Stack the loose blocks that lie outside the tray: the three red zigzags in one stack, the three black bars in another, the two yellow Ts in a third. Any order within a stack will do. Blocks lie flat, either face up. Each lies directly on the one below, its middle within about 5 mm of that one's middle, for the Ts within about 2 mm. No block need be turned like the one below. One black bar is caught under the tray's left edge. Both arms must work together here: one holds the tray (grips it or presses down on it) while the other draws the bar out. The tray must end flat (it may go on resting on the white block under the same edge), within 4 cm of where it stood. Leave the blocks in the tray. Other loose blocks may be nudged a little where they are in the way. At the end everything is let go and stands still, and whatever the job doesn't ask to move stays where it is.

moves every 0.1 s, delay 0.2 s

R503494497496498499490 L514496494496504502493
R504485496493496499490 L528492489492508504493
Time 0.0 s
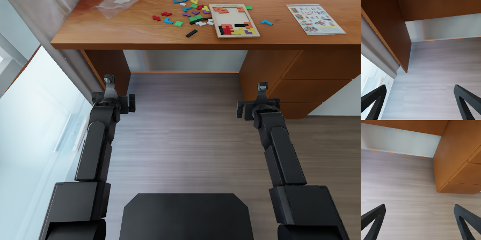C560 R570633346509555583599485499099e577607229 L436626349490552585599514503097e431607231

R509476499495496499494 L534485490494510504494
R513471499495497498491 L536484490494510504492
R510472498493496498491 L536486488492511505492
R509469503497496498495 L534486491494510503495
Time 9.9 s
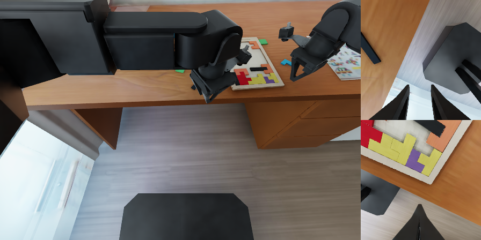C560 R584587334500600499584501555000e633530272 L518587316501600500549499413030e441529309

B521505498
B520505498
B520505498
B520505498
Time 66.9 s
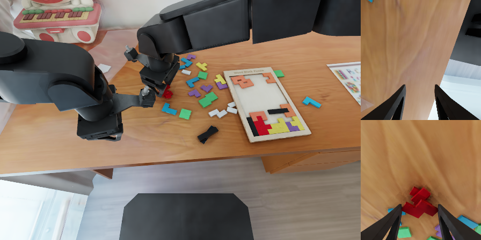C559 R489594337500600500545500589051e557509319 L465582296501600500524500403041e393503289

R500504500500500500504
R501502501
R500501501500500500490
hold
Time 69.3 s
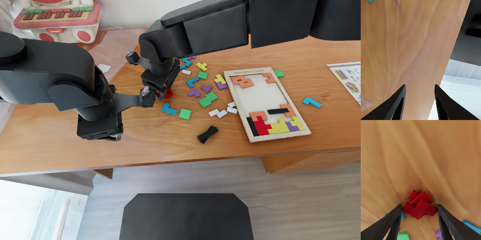C559 R490596337499600500545500589051e556511319 L465582296501600500524500403041e393503289

R504501499499500499504
R504501499
R503501500500501500490
R503500500
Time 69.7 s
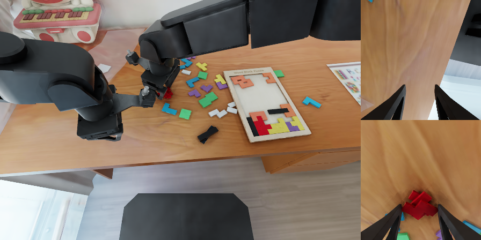C559 R490597337499600500545500590051e556511319 L465582296501600500524500403041e393503289

R504501499499500500504
R503500499
R503500500499501500490
R503500500
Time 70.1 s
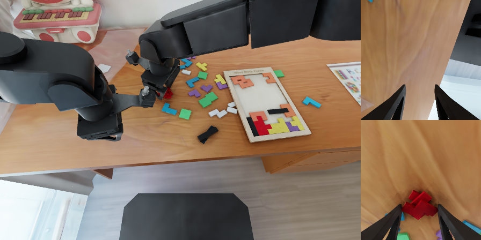C559 R490597337499600500544500590051e556511319 L465582296501600500524500403041e393503289

R502500500500500500504
hold
R501500500500500500490
hold
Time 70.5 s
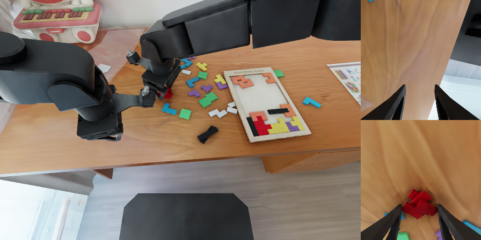C559 R490597337499600500545500590051e557511319 L465582296501600500524500403041e393503289

R501500500500500500518
R501500500500500500518
R500500500500500500513
R497498500
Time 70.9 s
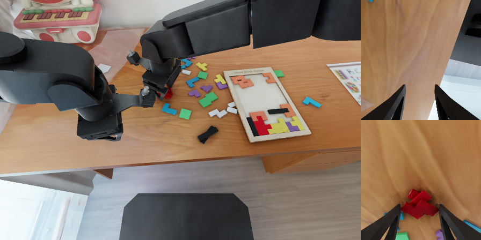C559 R491597337499600500545500589060e557511319 L465582296501600500524500403041e393503289

R497498500
R497498500
R497498500
R498497500
R498495500
R498491500
R497486500
R499483502500508500500
